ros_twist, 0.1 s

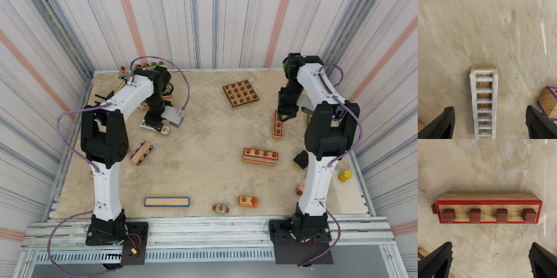R 422 -297 100, 0 1 -100, -98 20 1, 63. L 399 180 74, -2 0 -100, -95 32 2, 60. Camera -113 -6 845, 49 0 -87, -2 -100 -1

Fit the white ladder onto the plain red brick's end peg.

right_twist: {linear: {x: 0.000, y: 0.000, z: 0.000}, angular: {x: 0.00, y: 0.00, z: 0.00}}
right_gripper: {position: 0.064}
left_twist: {linear: {x: 0.000, y: 0.000, z: 0.000}, angular: {x: 0.00, y: 0.00, z: 0.00}}
left_gripper: {position: 0.059}
